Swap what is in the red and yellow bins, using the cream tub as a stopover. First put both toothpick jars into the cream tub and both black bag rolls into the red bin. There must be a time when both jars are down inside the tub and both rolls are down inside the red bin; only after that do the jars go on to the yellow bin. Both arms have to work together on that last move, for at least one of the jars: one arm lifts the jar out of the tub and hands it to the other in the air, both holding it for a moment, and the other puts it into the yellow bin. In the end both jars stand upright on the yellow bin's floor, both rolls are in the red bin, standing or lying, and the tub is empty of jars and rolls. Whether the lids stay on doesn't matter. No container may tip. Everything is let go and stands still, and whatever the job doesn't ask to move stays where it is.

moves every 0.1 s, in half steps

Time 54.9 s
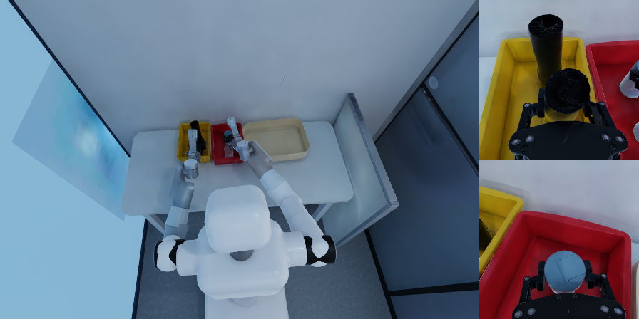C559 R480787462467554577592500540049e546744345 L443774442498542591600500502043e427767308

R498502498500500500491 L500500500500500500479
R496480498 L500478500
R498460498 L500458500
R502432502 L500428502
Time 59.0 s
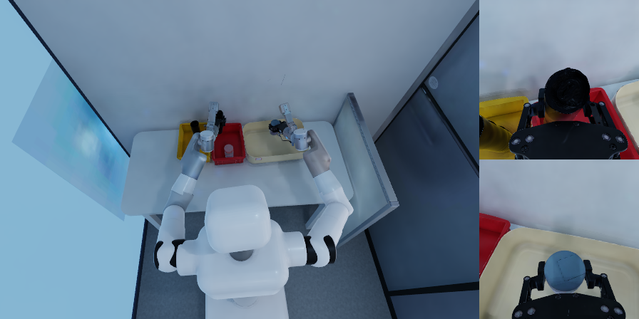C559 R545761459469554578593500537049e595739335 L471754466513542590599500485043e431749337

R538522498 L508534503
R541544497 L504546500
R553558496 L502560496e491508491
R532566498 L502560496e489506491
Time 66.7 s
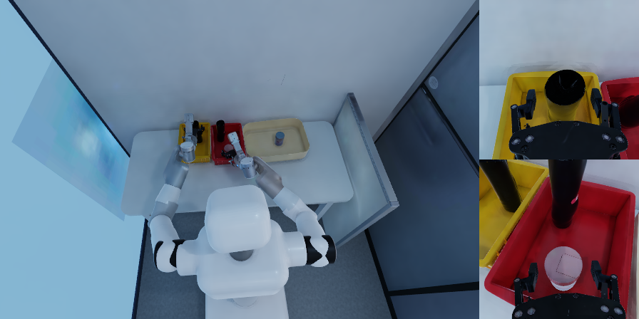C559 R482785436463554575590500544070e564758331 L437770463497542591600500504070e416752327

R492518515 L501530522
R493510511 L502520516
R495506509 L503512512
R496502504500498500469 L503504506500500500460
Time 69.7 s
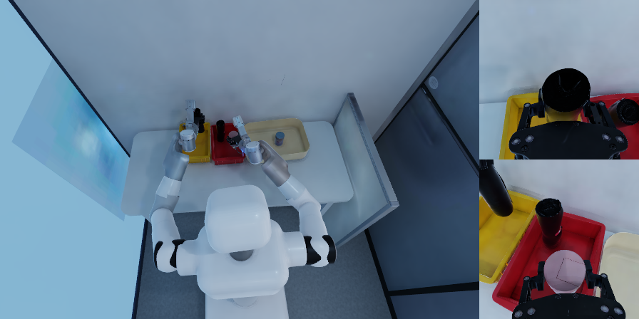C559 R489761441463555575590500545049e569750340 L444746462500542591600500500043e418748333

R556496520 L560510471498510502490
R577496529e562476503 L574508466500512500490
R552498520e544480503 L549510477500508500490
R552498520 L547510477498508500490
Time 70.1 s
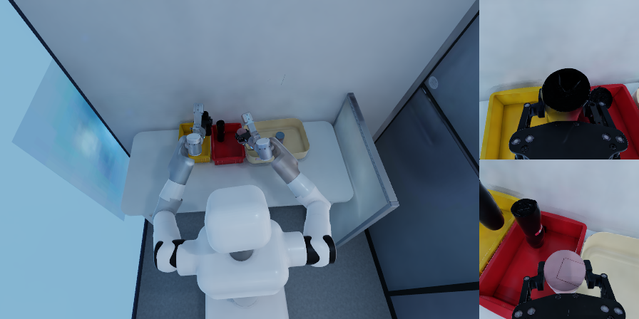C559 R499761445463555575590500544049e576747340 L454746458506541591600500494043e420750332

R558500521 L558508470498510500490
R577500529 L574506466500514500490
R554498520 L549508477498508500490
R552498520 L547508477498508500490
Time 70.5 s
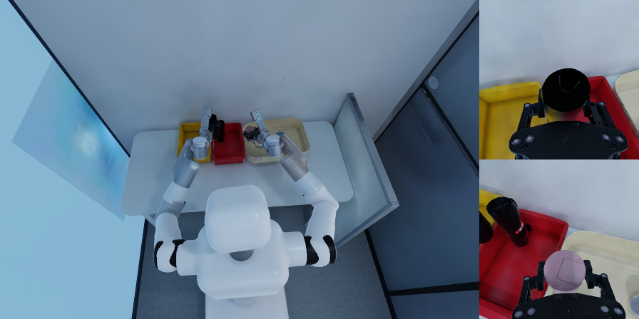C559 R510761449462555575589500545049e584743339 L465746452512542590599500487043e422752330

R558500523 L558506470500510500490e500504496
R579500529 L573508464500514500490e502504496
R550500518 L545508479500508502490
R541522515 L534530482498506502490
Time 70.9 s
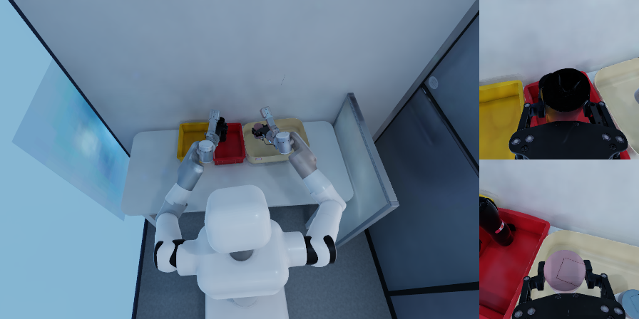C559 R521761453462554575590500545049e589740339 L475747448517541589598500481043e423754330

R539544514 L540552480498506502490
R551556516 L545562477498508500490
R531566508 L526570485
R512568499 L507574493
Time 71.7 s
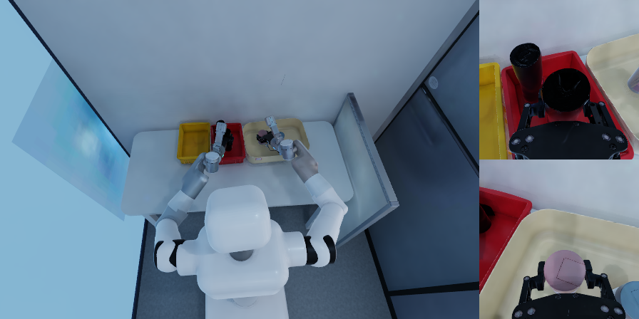C559 R528780456463554575590500544049e590743336 L481765445521541589597499478043e422758324

R496526498 L500530498
R496526496 L500532498
R496522498 L500528498
R496520498 L500526496
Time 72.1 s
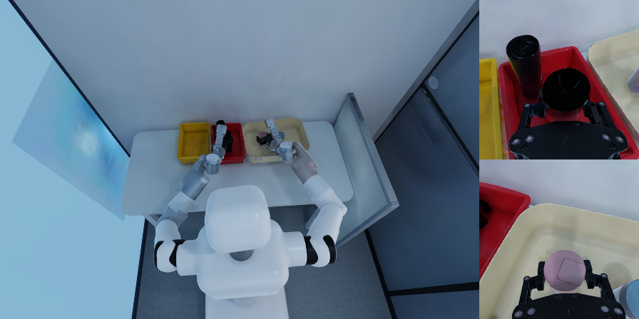C559 R528784456463554575590500544049e590744336 L481769445521541589597499478043e422758323

R496520498 L500524496
R498518498 L500524496
R496516498 L500522498
R496512498 L500518498
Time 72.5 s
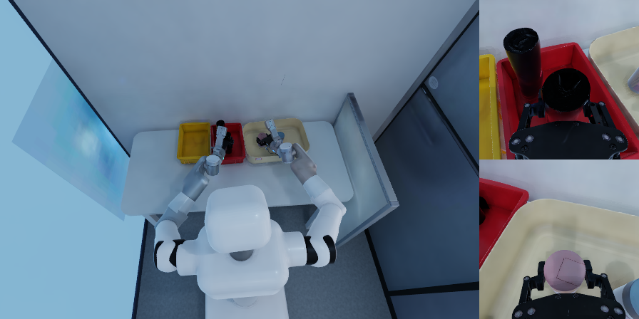C559 R528786456463555575590500544049e589744335 L481772445521542589597499478043e422759323

R496506496 L500512496
R496504496 L502508496
R498502498 L502506498
L502506498
L502506498
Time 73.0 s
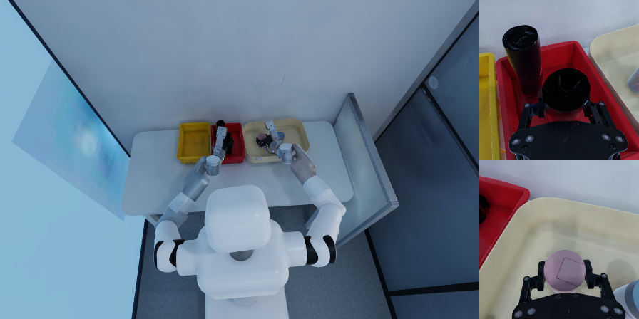C559 R527787456463555575590500544049e589744335 L481773445521542588597499478043e422759322

L500504498
hold
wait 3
R500500500500500500522 L500500500500500502528
R500500500500500500522 L500500500500500502528
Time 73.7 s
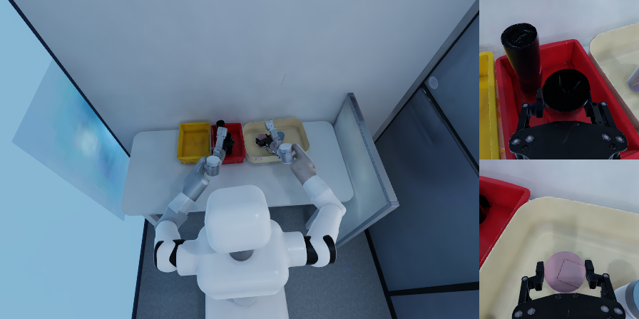C559 R527787456463555575590500544060e589744335 L481773444520542588597500477056e422759322

R500500500500500500517 L500500500500500500522
L500498500500500500506
hold
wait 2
R503484490 L497472490
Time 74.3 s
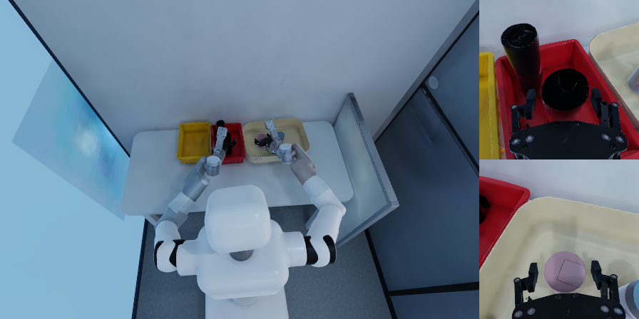C559 R527787456463555575590500544070e589744335 L481773444520542588597500477070e422759322

R508466481 L496444479
R529450477502498500500 L489416469500504498500
R543444475502494500500 L487410458500508500500
R564464487500490500500 L477442457500518502500
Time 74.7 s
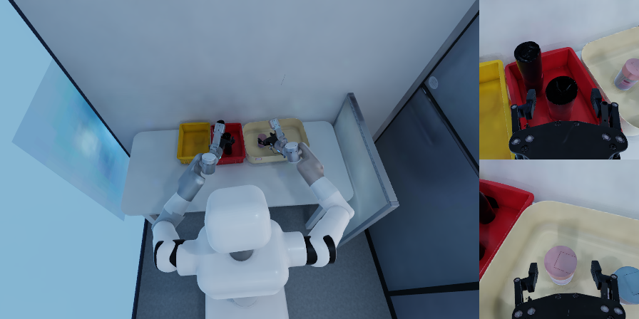C559 R531779451461555574588501547070e596742332 L480760438523544587597500474070e419758322

R574486502500486500500 L475480457496526502500
R563498509500490498500 L469502470496518504500
R559502511500492496500 L473502473498518504500
R551502508502490498500 L479504469496520502500
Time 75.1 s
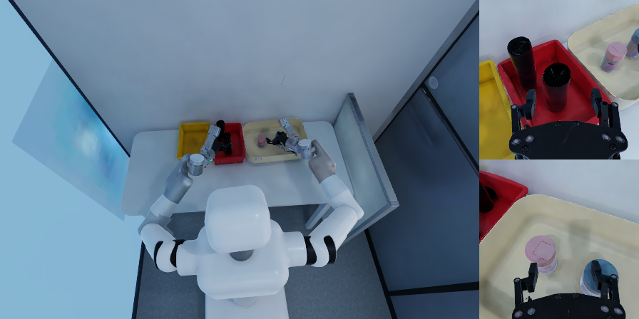C559 R543777451453554569583501556070e602736331 L477757429539546580590500456070e406753318

R557502511500492498500 L475504475496518504500
R540502507 L482500484498512504500
R531500508502496500500 L485498488500508502500
R526502505502494500500 L492502483498510502500
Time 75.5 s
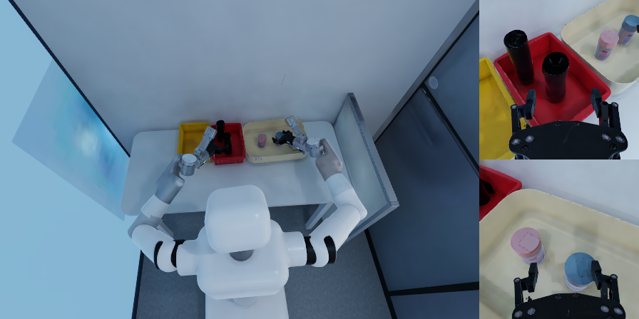C559 R550778452449554567580501560070e604734331 L474757426545548575585500448070e399749315

R530504505 L490502485498510502500e471474493
R522500504500498498500 L491502489500508502500e474476495
R518500504500496500500 L491500493500506502500
R518500504 L493502491498506502500
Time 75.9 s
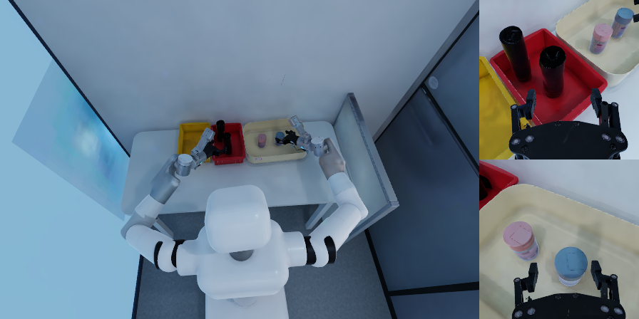C559 R554778453448554566578501562070e604733331 L473757423549549572582500443070e395745314

R520502504500498498500 L495500491498506500500
R518502504500496498500 L495502491498506500500
R512498503 L494502495
R506498503 L496502500
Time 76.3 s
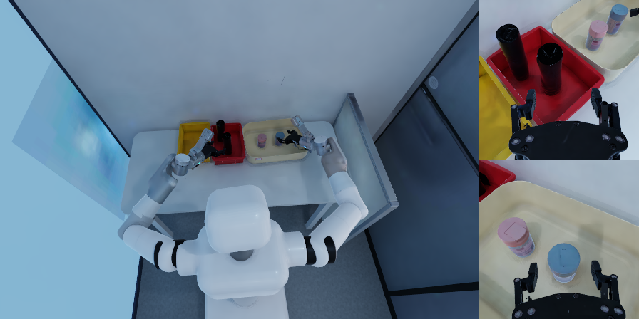C559 R557779453447555565577500563070e604732332 L472757422552550570580499441070e393743314

hold
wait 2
R493514511
R484532520
R475538521
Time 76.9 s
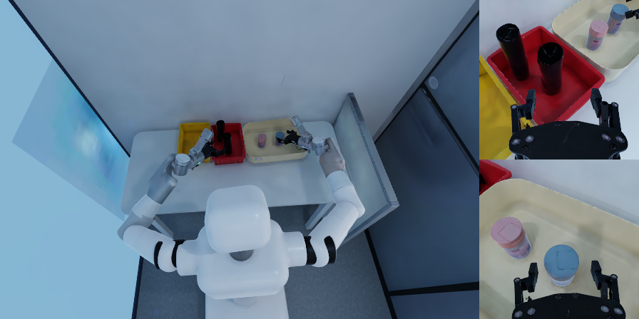C559 R556783456447555565577500563070e601733334 L472757422552550570581499441070e393743314

R476534519
R484522516
R487516511
R493506507500500500469
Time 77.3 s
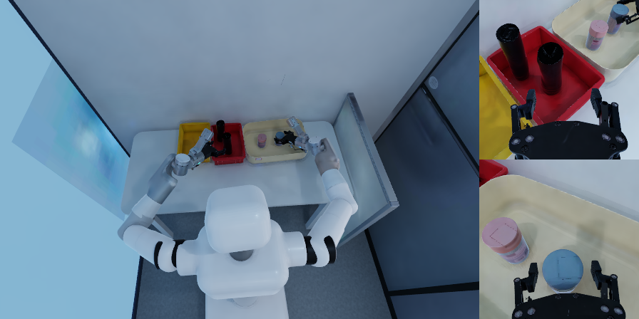C559 R553787458447555565577500563070e597734337 L472758422552550570581499441070e393743314

R494502501500500500469
R496500500500500502479
R496500500500500502491
R498500500500500500491
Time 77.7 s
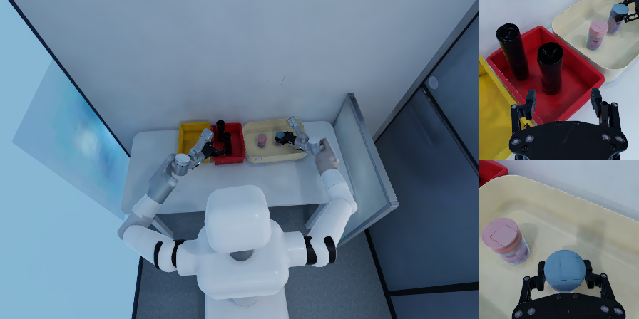C559 R553787458447555565577500563049e597734338 L472758422552550570581499441070e393743314

R498500500500500500491
R498480500
R498460500
R502430504
R504412504
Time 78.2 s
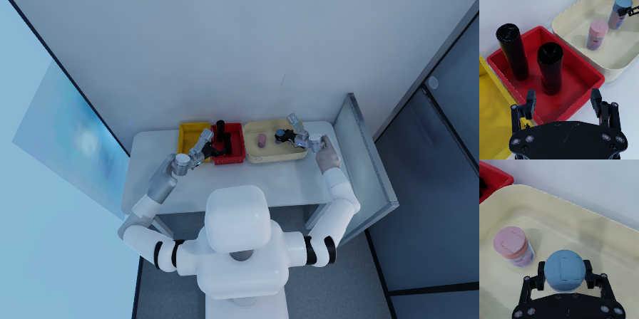C559 R552779458447555564577501563049e599732337 L472758422552550570581499441070e393743314

R504404504
R504406504
R504424504
R504438504
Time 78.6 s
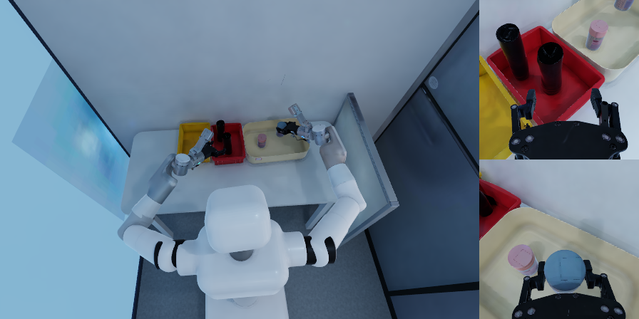C559 R552764458447555565577500563049e602727337 L472758422552550570581499441070e393743314

R502466502
R502484502
hold
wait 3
R480498480500490500490 L500502496500506502500
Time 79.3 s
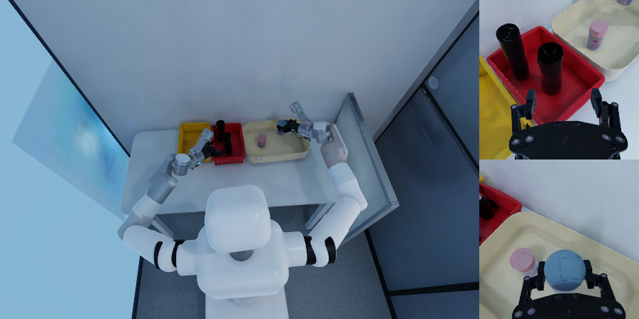C559 R553761459447555565577500563049e603726337 L472758422552550570581499441070e393743314

R458496461500482500490 L503504490500514502500
R447500452500480500490 L499506490500516502500
R445502449500478500490 L497506492500516504500
R447504450500480500490 L497506492500516504500
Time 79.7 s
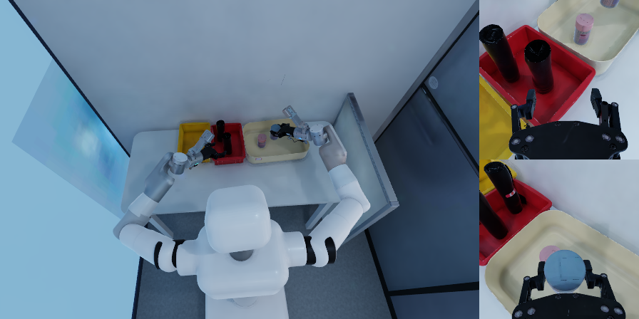C559 R543760450438554557568501573049e605726335 L473759419559551563573500432070e390740314

R449502450500480498490 L499504492500516502500
R446502447500478498490 L497506492498518502500
R449502452500480500490 L497506492498516504500
R447502454500480500490 L497506494500516504500
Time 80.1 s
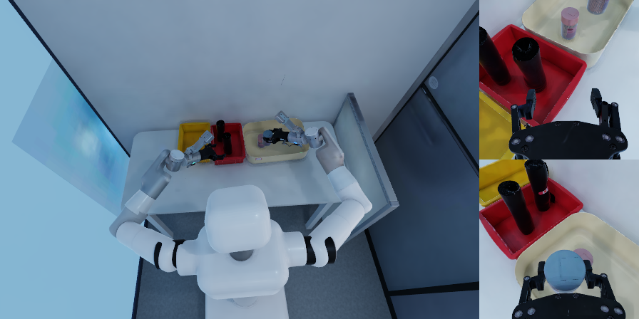C559 R532760440431554548557500582049e606726334 L474760417566553554564500423070e388736315

R445502451500478500490 L501506490500518502500
R445500453500478500490 L499506492500516502500
R440500457500478500490 L499504492500516504500
R436498459500476500490 L499506490500518504500
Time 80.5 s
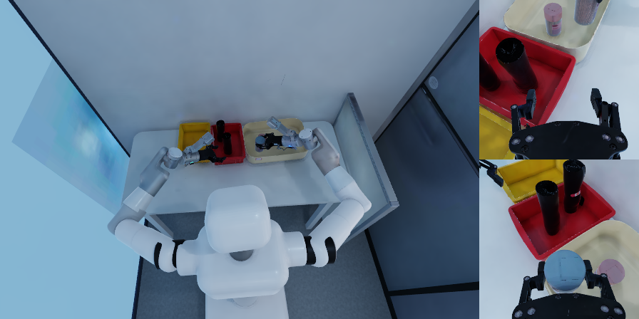C559 R520760430424555535542501591049e605726335 L475761414572554543551501414070e388733317

R436498459500476500490 L499504492500516502500
R436496462502476500490 L499506492498516502500
R432496462502474500490 L501506490498518502500
R434496464500476500490 L503504492500516502500
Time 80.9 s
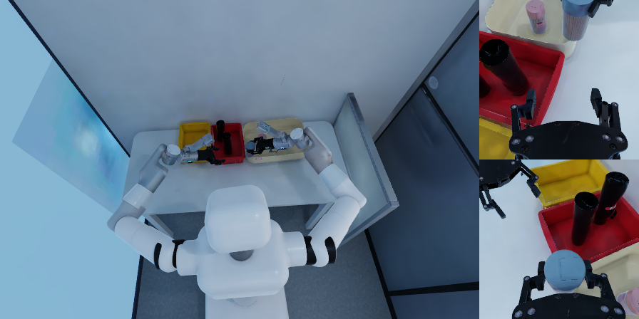C559 R508760421419555521525500597049e601726338 L475763412577555533539500408070e388731319

R435498466500476500490e467510524 L503504492500516502500
R437498469500476500490e465510524 L503504490500516502500
R441496471500480502490 L503504494500514502500
R460496481502486500490 L502502496500510502500
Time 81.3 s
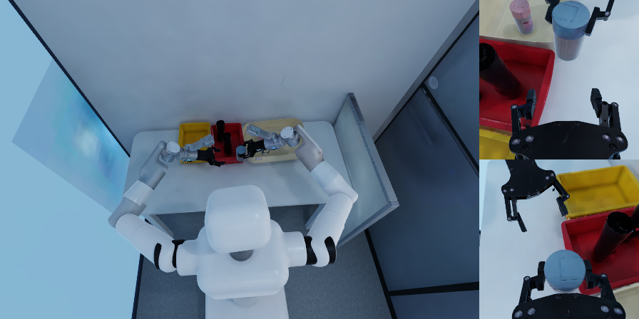C559 R497759416417555510512500599049e596727342 L476764410579556525530500405070e389730322

R468498484500488500490 L502502496500508500500
R471500487500490500490 L502500496500508500500
R471500487500490500490 L500502496498506502500
R477500489500492500490 L502500498500506500500
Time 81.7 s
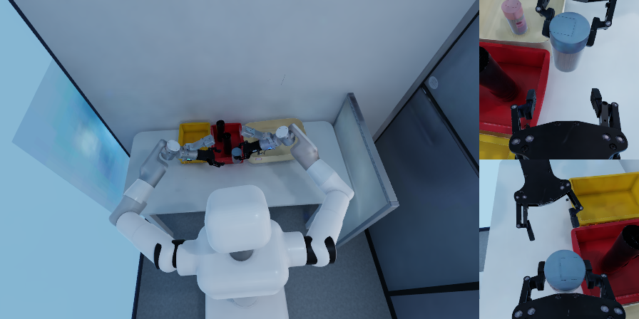C559 R491759413416555503504500600049e592727345 L476764409580557520524500403070e390729323

R481498492500494500490 L502502498
R483500492500494500490 L500502498500504500500
R485500494502494500490 L500502498
R485500494500494500490 L502502498500504502500
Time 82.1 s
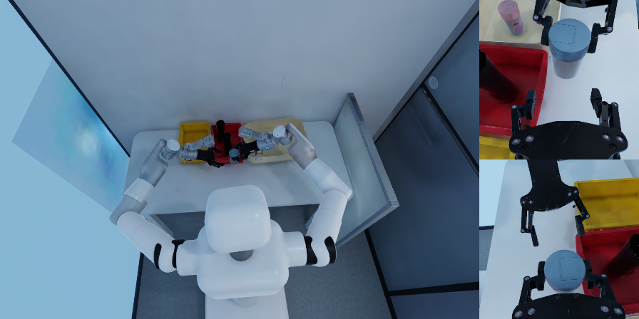C559 R489759411416555500500500600049e590727346 L476764408580557518522500402070e390729324

R485500492500494500490
R489500495
R494500497
hold
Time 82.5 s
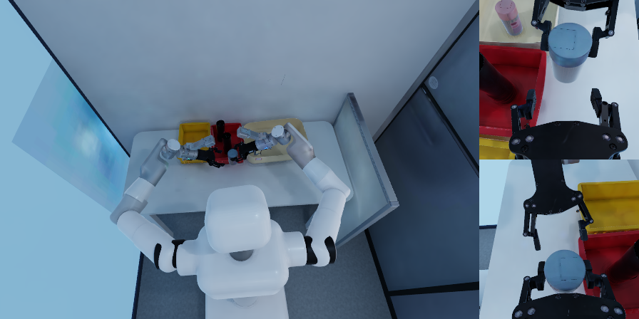C559 R487759410416555498498500600049e589727347 L476764408580558517520500402070e391729325

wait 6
L518502498
L536504498
L547504497
L540506499
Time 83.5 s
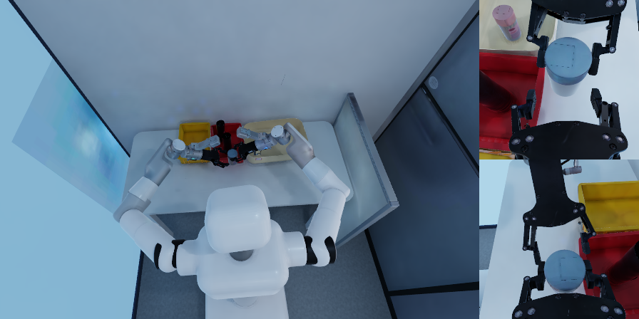C559 R487759410416555498498500600049e589727347 L482765409580558517521501402070e393730326

L534504500
L526504499
L516502500
L514500502
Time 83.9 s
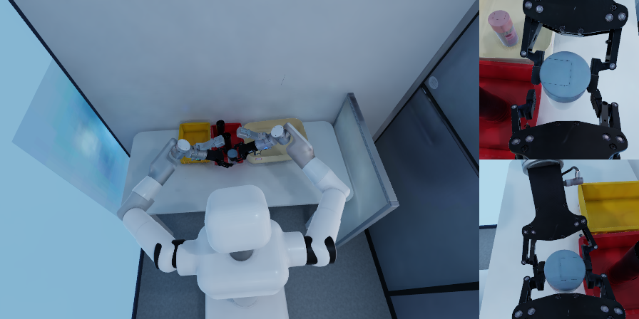C559 R487759410416555498498500600049e589727347 L487766409580557517520500402070e395731328

L514500502
L516500502
L514502504
L516502504
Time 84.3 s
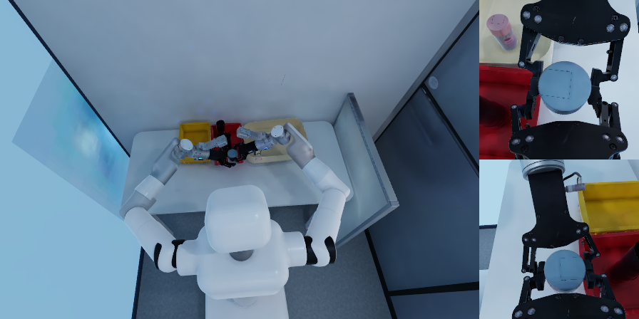C559 R487759410416555498498500600049e589727347 L490766409580557517520500402070e396732329

L510502503
L504500500500500500466
L500500502500500500466
L500500502500500500476
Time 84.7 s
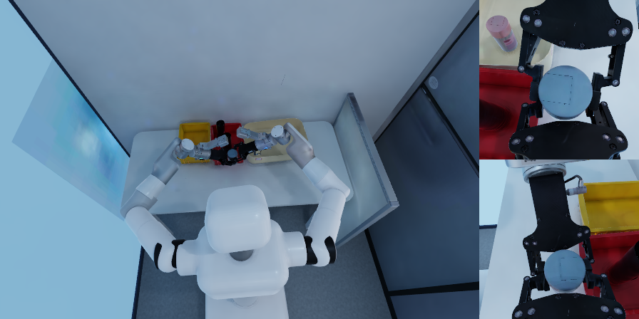C559 R487759410416555498498500600049e589727347 L491766409580557517520500402048e397732330

L500500500500500500488
L500500500500500500488
L500500500500500500488
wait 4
R500500500500500500522
R500500500500500500522
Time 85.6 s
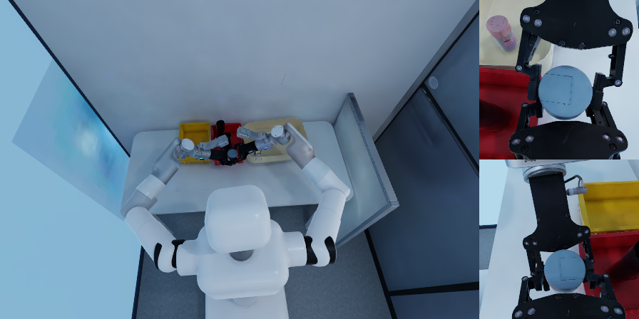C559 R487759410416555498498500600060e589727347 L491766409580557517520500402048e397732330

R500500500500500500517
hold
hold
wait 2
R514490502 L470500497500498500490
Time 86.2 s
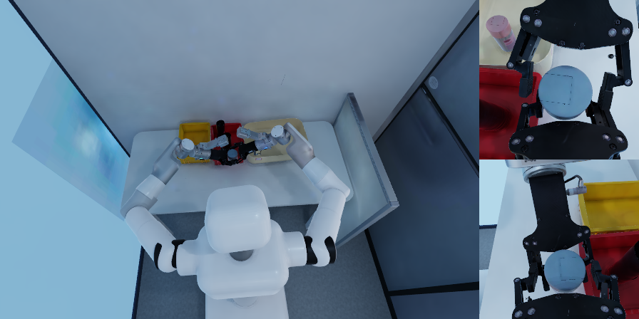C559 R487759410416555498498500600070e589727347 L491766409580557517520500402048e397732330

R530480501 L440500493500494500490
R526484505 L450500496498494500490
R539488514500508500500 L451500504498482500490
R554488518500512500500 L440498513500470498490
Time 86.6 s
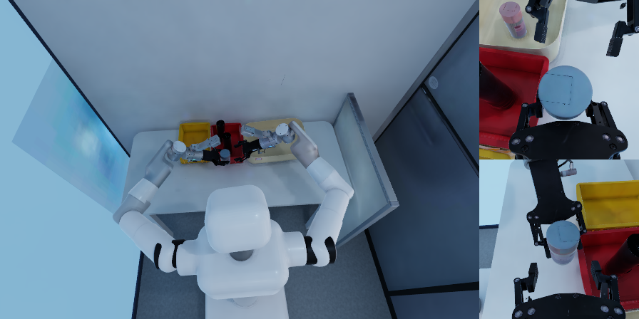C559 R493755411416554500499500600070e592725345 L480765410578557524530500405048e391731324

R548494518500510500500 L451502508500478500490
R535510524500516500500 L451504506498478500490
R532524534500522500500 L442500514500470500490
R528520523498516498500 L453502509500478500490
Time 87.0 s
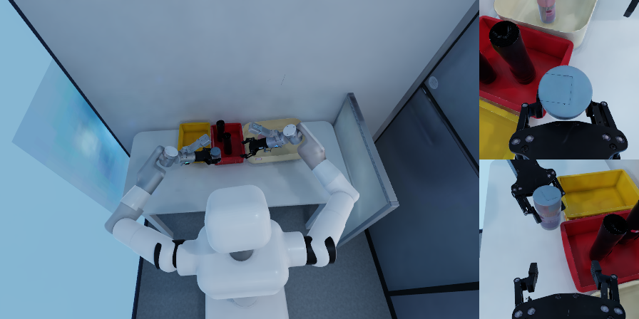C559 R500757417417554509511500599070e597726342 L469766413572557538547500412048e386731316

R528520523498516500500 L455502505500480500490
R532522534500524500500 L440500513500470500490
R528522523498518500500 L453502509500478500490
R528520521498516500500 L458504511498478500490
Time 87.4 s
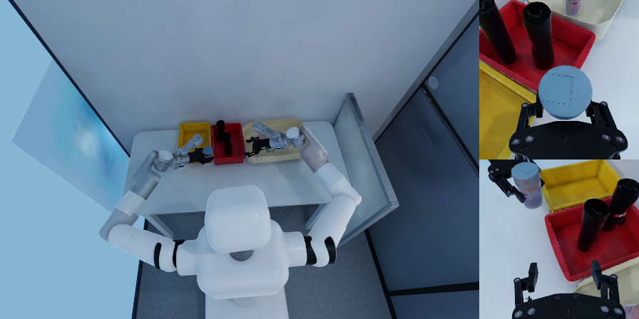C559 R504760421418554518522500598070e598728340 L460766415566557549559501419048e383731311

R534524534500522500500 L447502524498468500490
R544530541500528500500 L439502537500464500490
R542532539498528500500 L445506544500464498490
R540530537498526500500 L456506551500466498490
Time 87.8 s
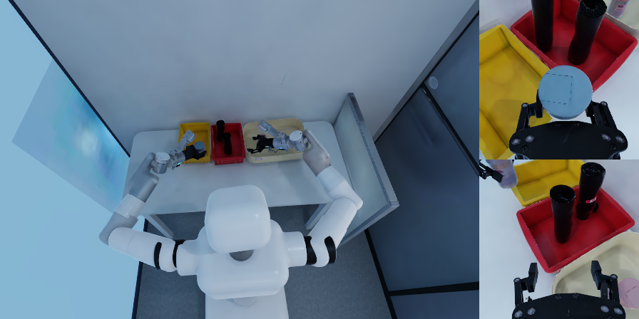C559 R512765430423554534541500591070e600730337 L448766424550557565579501439048e384733308

R540530537498524500500 L461508558500466500490
R530522523498516500500 L479502540500478498490
R528520521498516500500 L487502543498480496490
R531522530500520500500 L479504558498474498490
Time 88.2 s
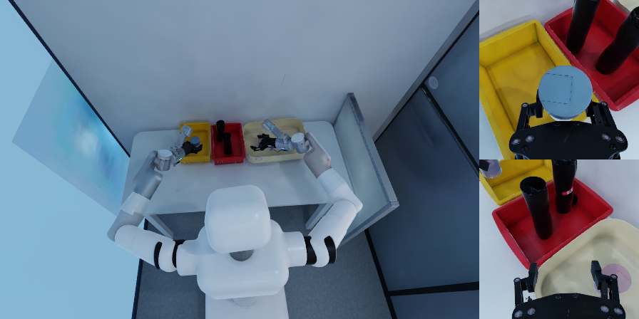C559 R518769436428554544552500585070e600733335 L441768434536558573589500455048e388737313

R527522525500518500500 L486500555500478498490
R526522523498518500500 L491498557502480498490e544528537
R527522525498518500500 L486500567502474498490e551528544
R526520523498516500500 L493500564500476496490
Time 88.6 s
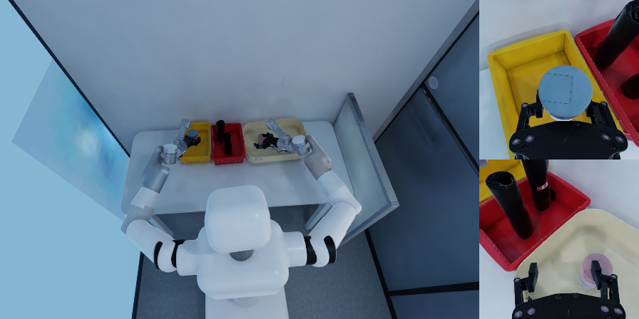C559 R523772442434554553562500578070e600735334 L438769446523558578596501472048e397742320

R527522525498518500500 L493500562500478498490
R525520527500518500500 L489498563500476498490
R524520521500516500500 L491498557500480498490
R515514512498510500500 L497496540502488498490
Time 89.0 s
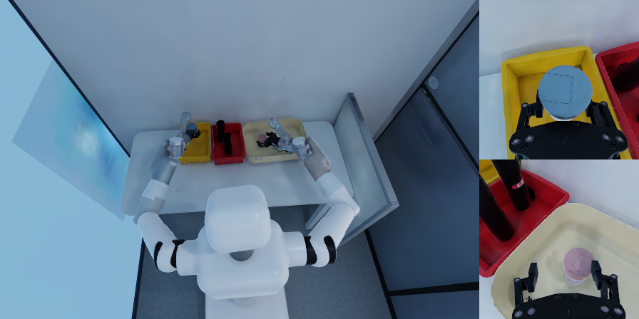C559 R527775446441554560571500571070e599737334 L435770457511558581599500486048e406743329

R511512509498508500500 L496496532502488498490
R513510514500508500500 L495500530500488500490
R513512512500508500500 L497496528500490500490
R511510509498506500500 L497494524502492498490
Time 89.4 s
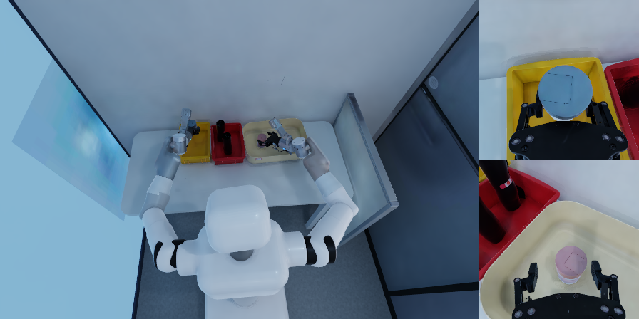C559 R529777449444554562574499567070e598738334 L434771462505558581600501493048e410743333

R507508505498506500500 L498496520502494498490
R507506507 L496498518500494500490
R506506505500504500500 L496496516500494500490
R506506505 L498496516500494500490
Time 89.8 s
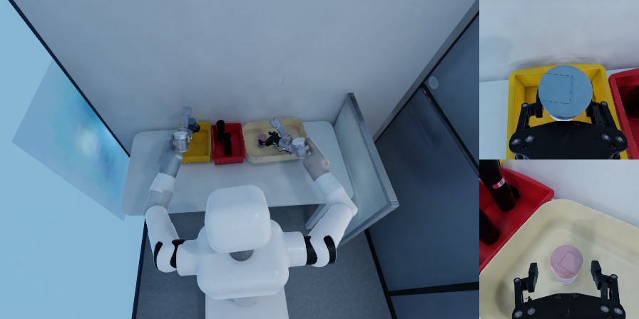C559 R531778450446555564576500565070e597738334 L433771466502558581600500498048e413742335

R506506505500504500500 L496498516
R506504503 L499496510
R504504500 L500498504
hold
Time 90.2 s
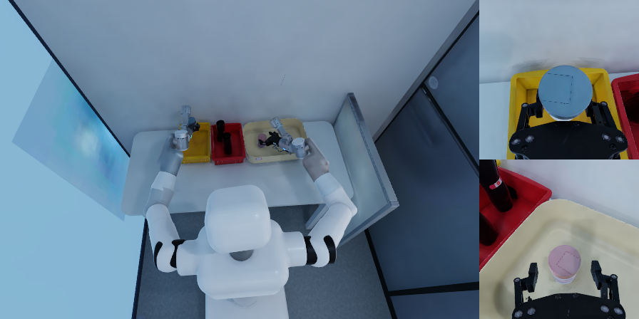C559 R531778450447555565577500564070e597739334 L433771467501558582600500499048e414741337

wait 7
R495510506 L500524502
R491520511 L500550502
R484526514 L500572500
R484524514 L500580498
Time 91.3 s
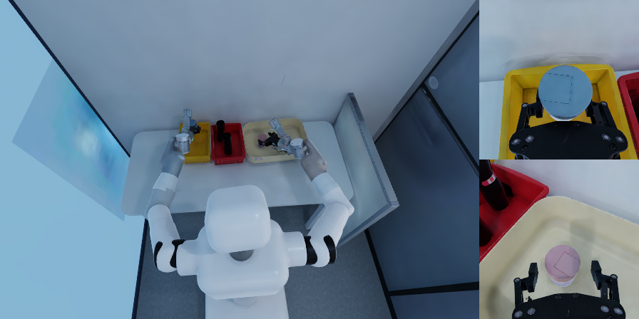C559 R530783453447555565577500563070e594739335 L433779469501557582600500499048e416743336

R484522514 L500574498
R486520513 L500566498
R487514509 L500552498
R489512507 L500544498
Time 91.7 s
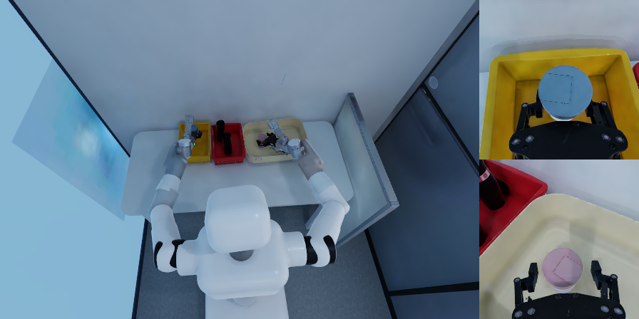C559 R529786455447555565578500563070e591740337 L433789469501557582600500499048e418744337

R491508505 L498532498
R491506505 L500526496
R494500503500500500469 L500514498500498500523
R494498499500498502469 L500510498500498500523
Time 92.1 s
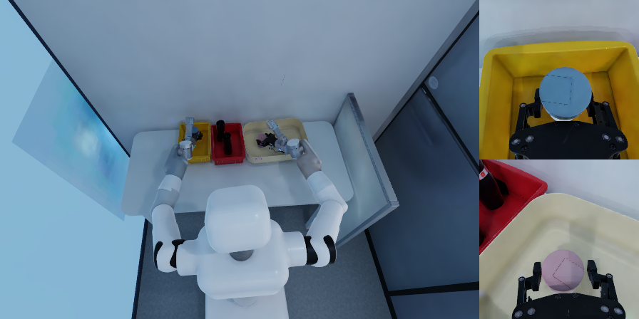C559 R528788456447555565577500563055e590740338 L433793469500557582600500499059e420744337

R496498500500498500479 L500506498500500500518
R498498502500500500490 L498506496498500500505
R498498502500500500490 L498506496
R498498500500500500490 L496506496
